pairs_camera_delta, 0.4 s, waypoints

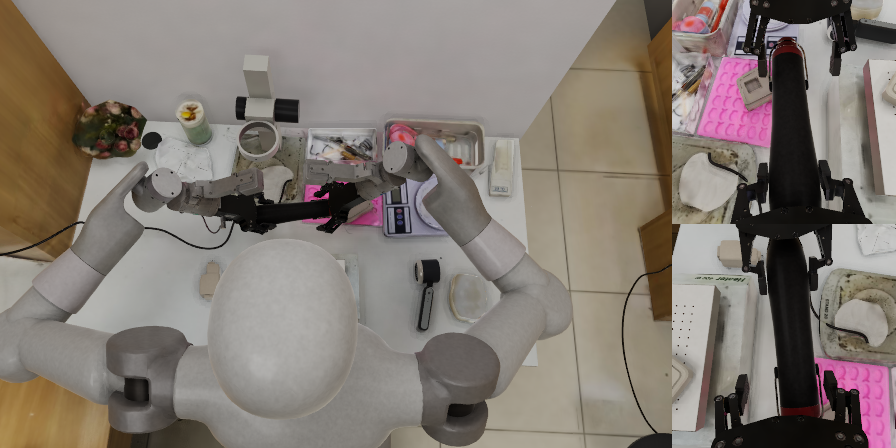R -29 -29 1143, -64 32 70, -9 -93 34, 70. L -148 -21 1154, 71 15 69, 14 93 -34, 48. Camera 1261, 1 -34 -94

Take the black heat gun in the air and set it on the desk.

R: position x=+10 y=+13 z=-26 rotation rx=+3.4 ry=+0.9 rz=-10.9 grip=-7 | L: position x=-82 y=+8 z=+5 rotation rx=+0.3 ry=-3.3 rz=-7.5 grip=-44
